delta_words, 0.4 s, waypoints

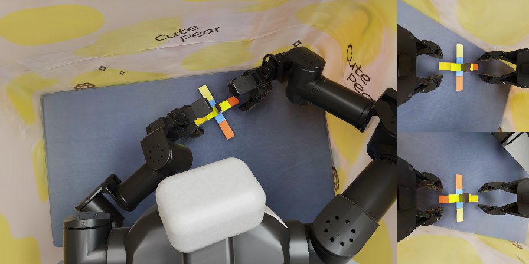R 122 1203 209, -37 90 -21, -48 0 88, 52. L -9 1202 137, 37 91 19, 48 -1 -88, 51. Camera 1255, 0 100 8, 100 0 0

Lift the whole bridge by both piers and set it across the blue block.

R right 8 up 27 away 6 tipaway 0 open 1 L left 7 up 26 near 3 tipaway 0 open 1
